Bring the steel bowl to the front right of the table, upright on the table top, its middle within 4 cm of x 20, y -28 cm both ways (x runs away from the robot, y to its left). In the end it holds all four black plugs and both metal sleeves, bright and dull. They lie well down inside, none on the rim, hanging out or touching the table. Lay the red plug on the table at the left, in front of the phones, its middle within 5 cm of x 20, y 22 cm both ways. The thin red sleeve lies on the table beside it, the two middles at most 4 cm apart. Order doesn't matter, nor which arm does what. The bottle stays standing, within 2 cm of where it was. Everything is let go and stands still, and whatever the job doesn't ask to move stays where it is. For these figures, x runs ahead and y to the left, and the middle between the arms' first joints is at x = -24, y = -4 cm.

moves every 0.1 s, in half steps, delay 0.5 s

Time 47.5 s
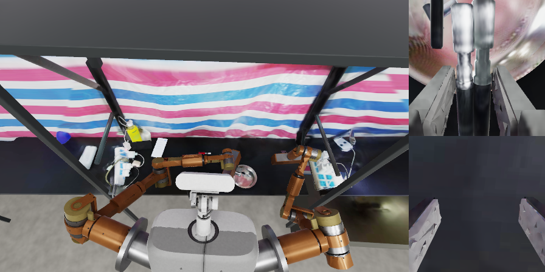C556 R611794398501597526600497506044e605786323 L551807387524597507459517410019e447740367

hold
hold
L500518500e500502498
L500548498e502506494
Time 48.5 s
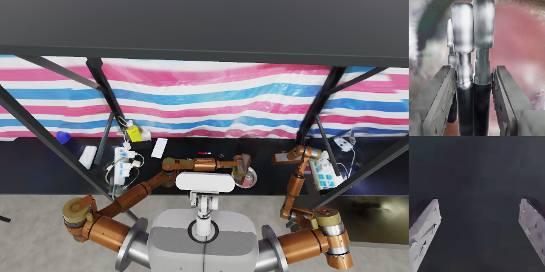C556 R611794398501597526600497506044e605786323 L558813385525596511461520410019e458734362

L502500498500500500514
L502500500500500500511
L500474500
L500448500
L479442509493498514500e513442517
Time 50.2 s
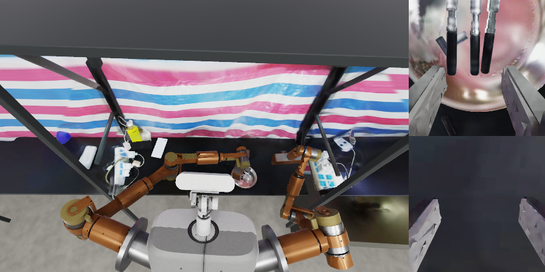C556 R611794398501597526600497506044e605786323 L550803388512599505459509409030e458725366

L273504584503494510500e330552512
L313496561504494508500e362536500
L382496535504496504500e416520495
L451498515e466508498
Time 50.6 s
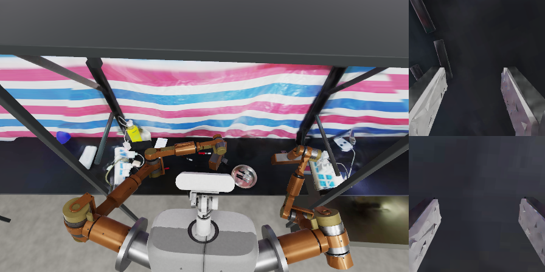C556 R611794398501597526600497506044e605786323 L508808408505600497457500410030e427738378

L492500502
hold
hold
hold
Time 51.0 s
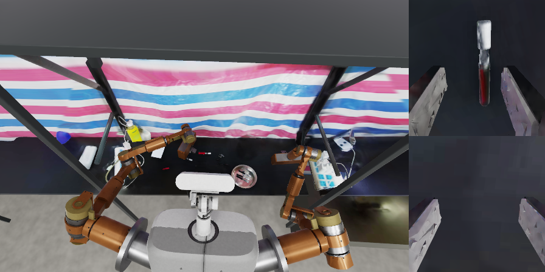C556 R611794398501597526600497506044e605786323 L469808422500600500461500408030e399746381

hold
L502520500e513522485
L504560496e529562456
L501574488e531570448
L499544486e516536471
L500514492
hold
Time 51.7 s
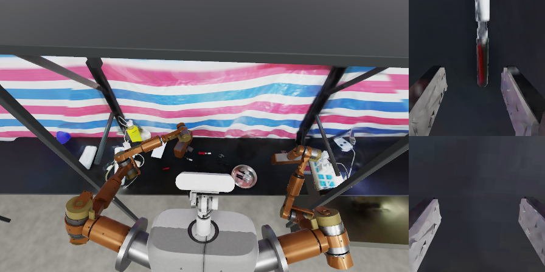C556 R611794398501597526600497506044e605786323 L468808422500600501460501408030e397749379

hold
hold
L500500500500498500476
L500500500500498500476
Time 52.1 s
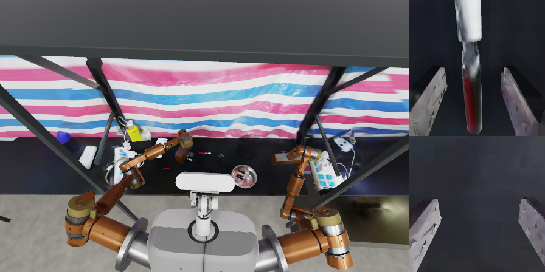C556 R611794398501597526600497506044e605786323 L469819420500600500460500408030e401758372

L500482500500500500494
L500468500
L533446488511500489500
L567432474523500481500
L578428467527502476500
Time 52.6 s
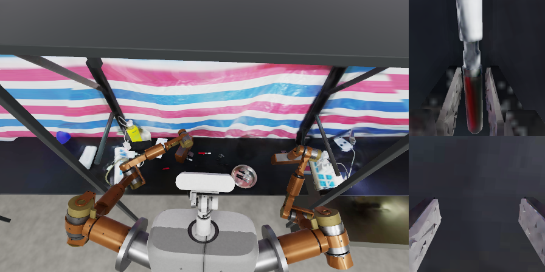C556 R611794398501597526600497506044e605786323 L469819420500600500460500408010e400758372

L578430465529502474500
L543460481515500485500
L512492493
hold
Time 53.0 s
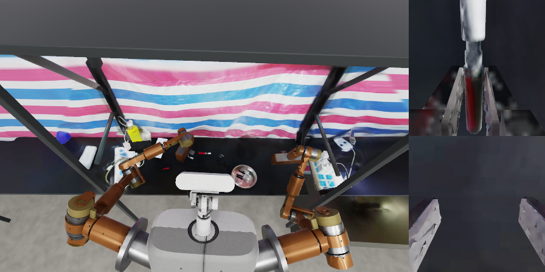C556 R611794398501597526600497506044e605786323 L475807419507599509461511409010e400758372

hold
L524504493e516496501
L586516469498502498500e560486504
L660526434494506496500e614470503
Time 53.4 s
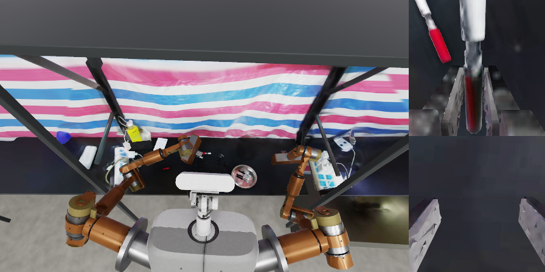C556 R611794398501597526600497506044e605786323 L486799414519596520462526411010e401761370

L709528407496506498500e656452495
L722522394e675436481
L708514393506502498500e670428466
L677504409510500497500e648430457
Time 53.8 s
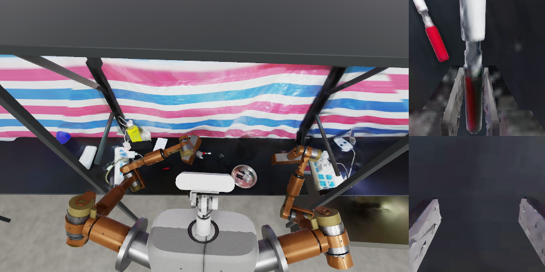C556 R611794398501597526600497506044e605786323 L489800413518596520463525411010e405760370

L632496432512498497500e616440455
L580492459508498498500e568462468
L533494482e527486486
L504498498
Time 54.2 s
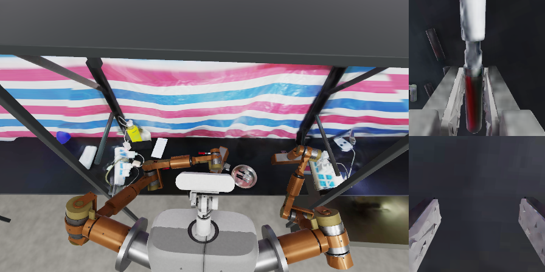C556 R611794398501597526600497506044e605786323 L531806394520596518461524411010e434750368

hold
hold
hold
hold
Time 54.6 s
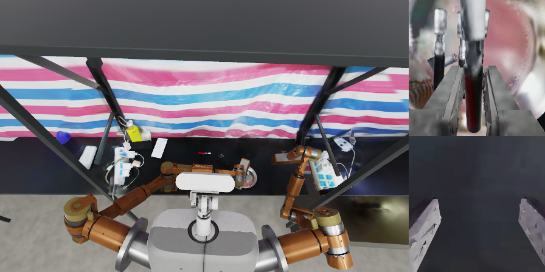C556 R611794398501597526600497506044e605786323 L556806381522595523462530413010e455740360

L502518500e500504498
L500548500e500510494
L500554500e500510492
L498530500e500506496
L500506500
hold
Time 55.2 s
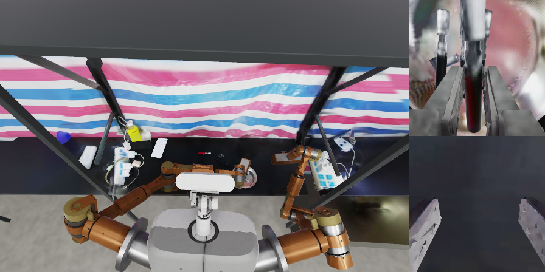C556 R611794398501597526600497506044e605786323 L556806381521595524462530413010e456740360

hold
hold
L500500500500500500510
L500500500500500500510
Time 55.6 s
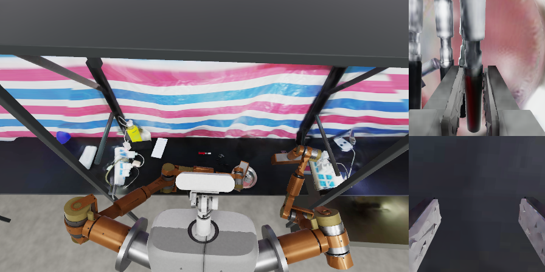C556 R611794398501597526600497506044e605786323 L555815381520595524462530413010e456741359

L500472500
L500448500e496462528
L483444515490488499514e484456541
L462448532480478499514
L473472524488486499500
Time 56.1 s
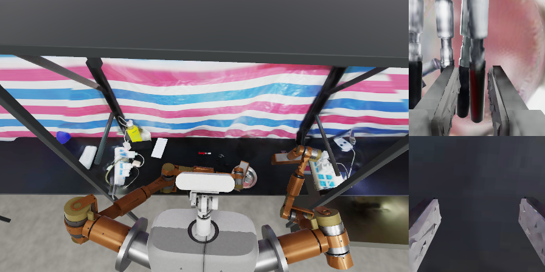C556 R611794398501597526600497506044e605786323 L555815381520595524462530413017e456740360

L494492508
hold
hold
hold
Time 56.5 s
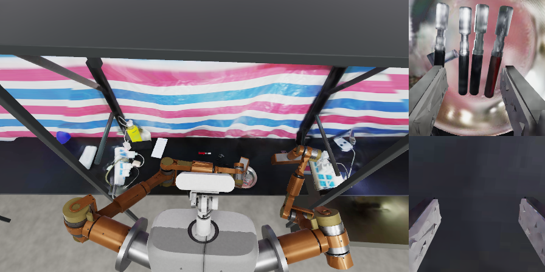C556 R611794398501597526600497506044e605786323 L553805383520596519467525409031e455735364

L481500523496496500500e486504507
L431504580488488501500e450520527
L364512640480478501500e403536546
L304522680476470501500e367546552
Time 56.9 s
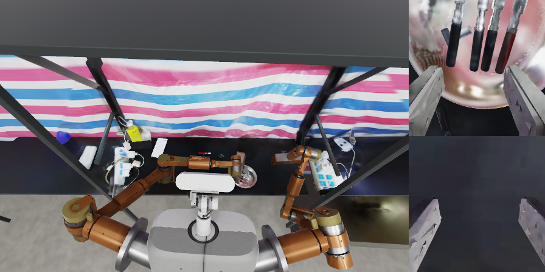C556 R611794398501597526600497506044e605786323 L550802386520596518472523407033e449734369

L280528670474470500500e358546543
L296526632478474497500e373538528
L362518578486484497500e417524513
L440508532494494500500e464510504
L490502505
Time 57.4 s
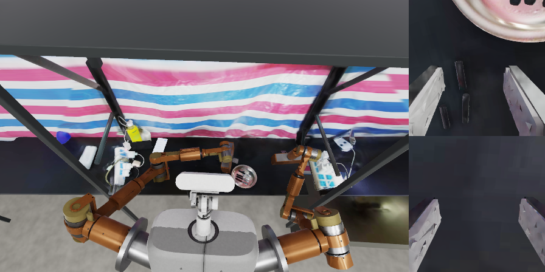C556 R611794398501597526600497506044e605786323 L532804405519598509481513403033e439738373

hold
hold
hold
L504510504502500498500e508512492
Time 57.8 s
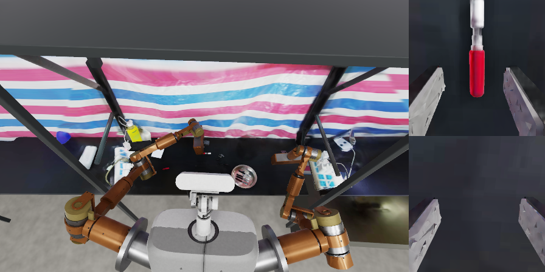C556 R611794398501597526600497506044e605786323 L495808430518598499497499400033e416745379

L510534507e528530472
L512560501e548542459
L510558491498502502500e542534463
L504530492e521514483
L502508496
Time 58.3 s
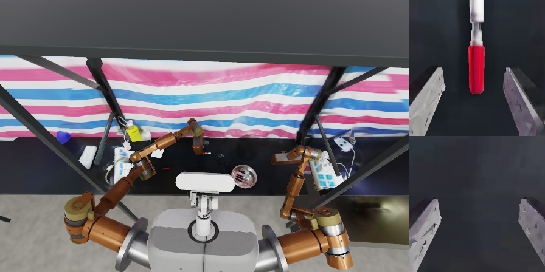C556 R611794398501597526600497506044e605786323 L496808430518598499496500400033e417746378

hold
hold
hold
L500500500500500500475
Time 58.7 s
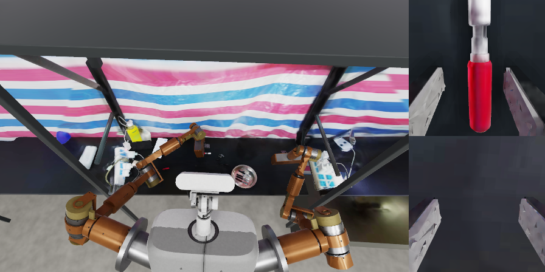C556 R611794398501597526600497506044e605786323 L497819429518598499495500400033e423752372

L500500500500500500475
L500484500500500500493
L498468500
L473450486500484498500
L446442471500468498500
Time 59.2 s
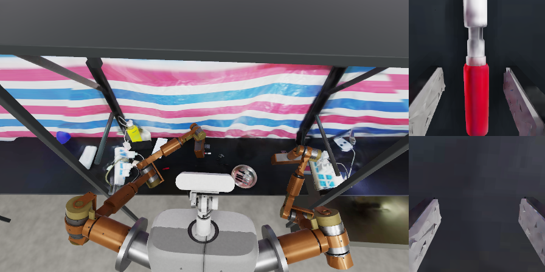C556 R611794398501597526600497506044e605786323 L497819429518598499495499400015e424752372

L459470482500480500504
L488496497
hold
hold
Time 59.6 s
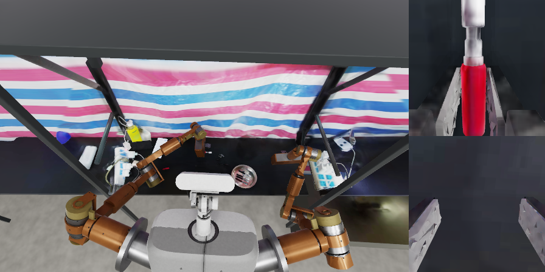C556 R611794398501597526600497506044e605786323 L497811428519598500500500400012e422753372

hold
L496502494e496506496
L481506477498502498500e483524485
L459510458496506498500e468544470
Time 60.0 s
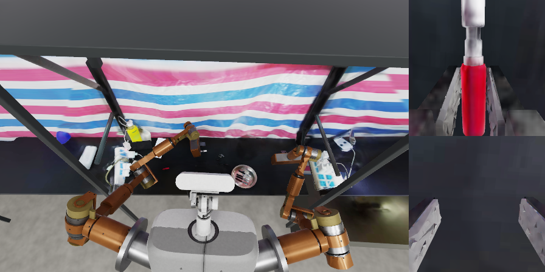C556 R611794398501597526600497506044e605786323 L490808426518598502510500400012e415757371

L434518442496506498500e451562453
L412518435e438572438
L390516430498500498500e429576426
L376512429498498498500e425572416
L366508434500494502500e427564412
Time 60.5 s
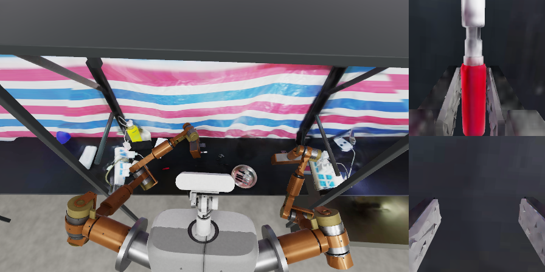C556 R611794398501597526600497506044e605786323 L489808422520598501507499400012e412760369

L366504438502492504500e433554416
L378500443502490504500e439542424
L403498454502492504500e452528439
L440498472e472516462
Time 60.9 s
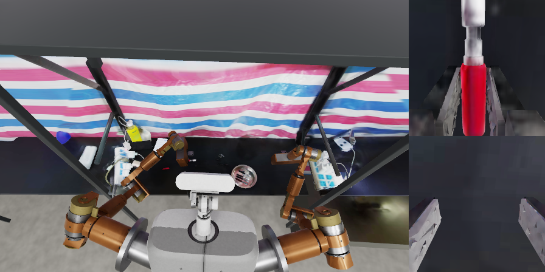C556 R611794398501597526600497506044e605786323 L469810409521598499505498400012e400774356

L477500489e489506485
L496502498
hold
hold
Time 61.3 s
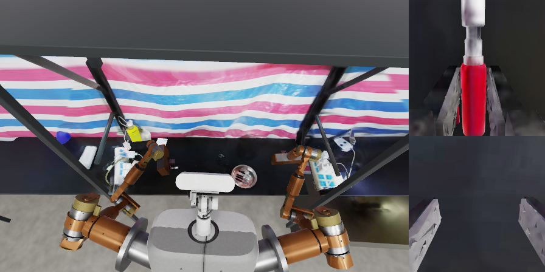C556 R611794398501597526600497506044e605786323 L443810396519598501511499401012e387784340

hold
L500516500e494502492
L500544500e483506481
L498552498e479506479
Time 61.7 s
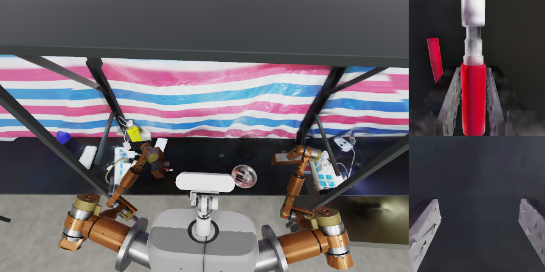C556 R611794398501597526600497506044e605786323 L438811394518598501512499401012e384786336

L498528498e487502489
L498506500
hold
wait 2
L500500500500498500514
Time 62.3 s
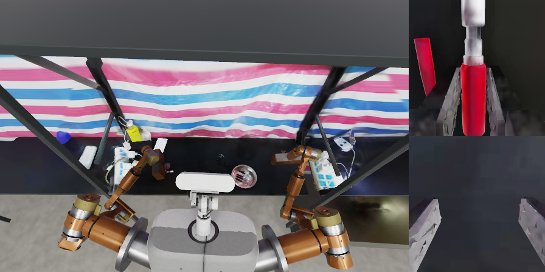C556 R611794398501597526600497506044e605786323 L438817394519598502512499401012e381787333

L500500500500498500510
L500484500
L500470500
L502432500500500500522
L502400500500500500522
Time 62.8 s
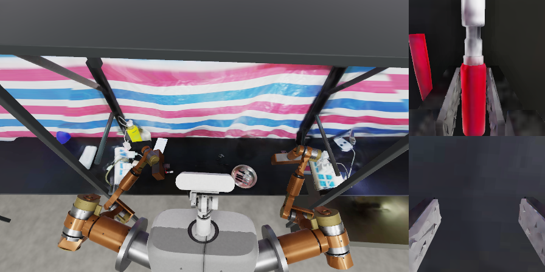C556 R611794398501597526600497506044e605786323 L437818394518598502513499401021e381787333

L502434504502500500505
L502482504
hold
hold
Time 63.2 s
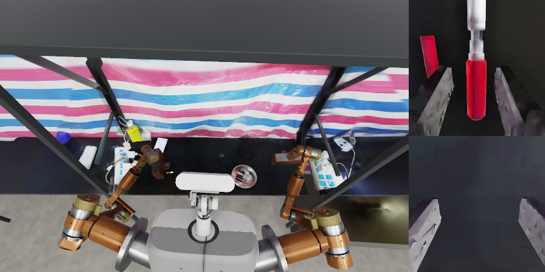C556 R611794398501597526600497506044e605786323 L437813394518598502512500401031e382786335

hold
hold
hold
hold
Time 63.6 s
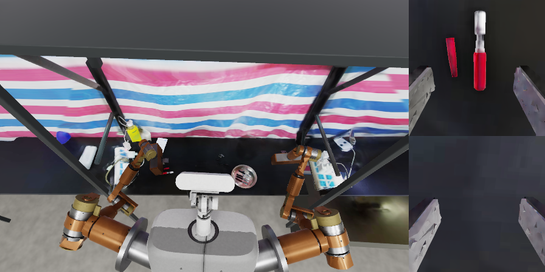C556 R611794398501597526600497506044e605786323 L438802395518598503512501401045e385783341

hold
hold
hold
hold
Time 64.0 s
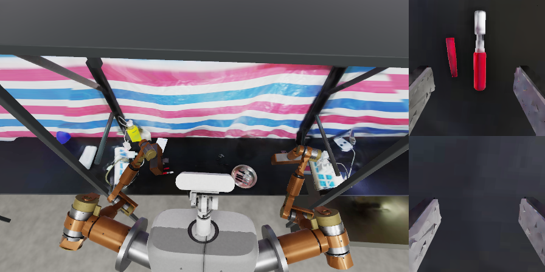C556 R611794398501597526600497506044e605786323 L438802395518598503512501401045e385783341

hold
hold
hold
hold
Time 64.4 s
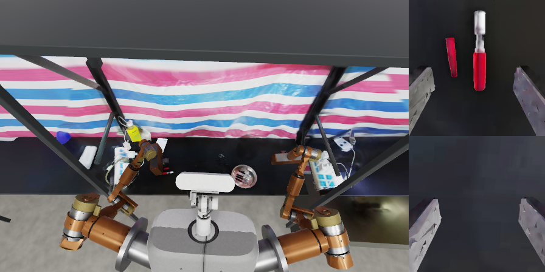C556 R611794398501597526600497506044e605786323 L438802395518598503512501401045e385783341

done
